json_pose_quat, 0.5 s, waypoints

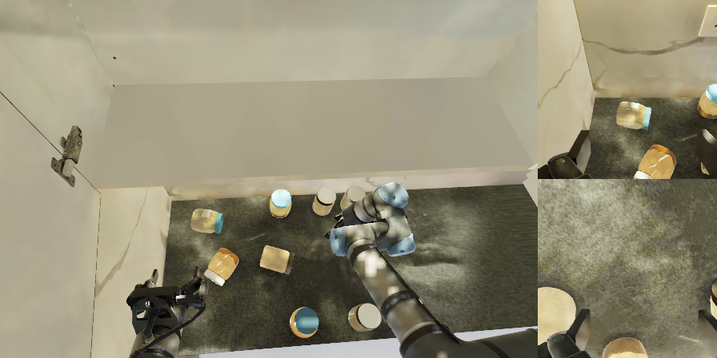R 566 -260 118, 6 38 -92, -78 60 20, 87. L 371 203 419, 84 1 -55, 1 -100 0, 87. Camera 194 27 1109, 51 -7 -86, -7 -100 3
{"right": {"position": [0.566, -0.260, 0.118], "rotation": [0.109, -0.417, 0.887, 0.164], "gripper": 0.087}, "left": {"position": [0.371, 0.203, 0.419], "rotation": [0.003, -0.880, -0.006, -0.475], "gripper": 0.087}}

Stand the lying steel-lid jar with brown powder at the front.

{"right": {"position": [0.459, -0.153, 0.096], "rotation": [0.234, -0.514, 0.782, 0.264], "gripper": 0.088}}
